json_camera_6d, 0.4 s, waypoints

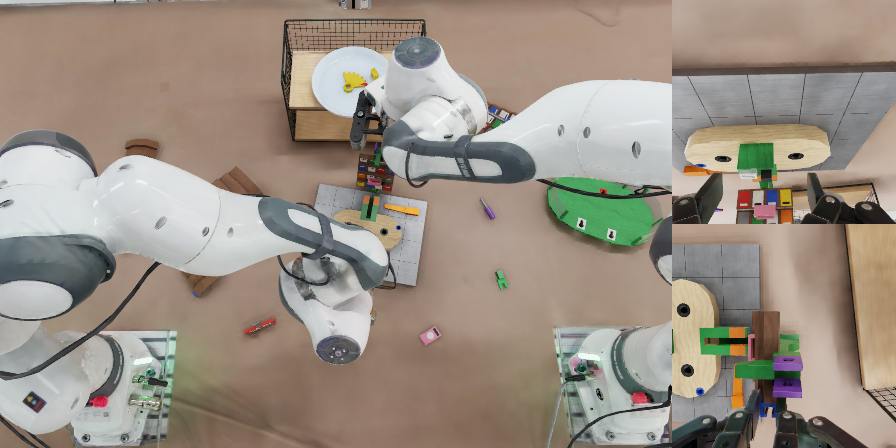R 129 -135 1029, 3 32 95, 18 -93 31, 15. L 48 39 1031, 14 -44 89, -98 -17 6, 67. Camera 1065, -3 -32 -95
{"right": {"position": [0.129, -0.135, 1.029], "rotation": [-0.982, -0.166, 0.086, 0.184, -0.933, 0.308], "gripper": 0.015}, "left": {"position": [0.048, 0.039, 1.031], "rotation": [-0.128, 0.883, 0.452, -0.983, -0.175, 0.064], "gripper": 0.067}}

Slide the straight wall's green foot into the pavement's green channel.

{"right": {"position": [0.129, -0.135, 1.029], "rotation": [-0.982, -0.166, 0.084, 0.185, -0.934, 0.307], "gripper": 0.000}, "left": {"position": [0.066, 0.033, 1.061], "rotation": [-0.119, 0.883, 0.454, -0.981, -0.176, 0.084], "gripper": 0.067}}
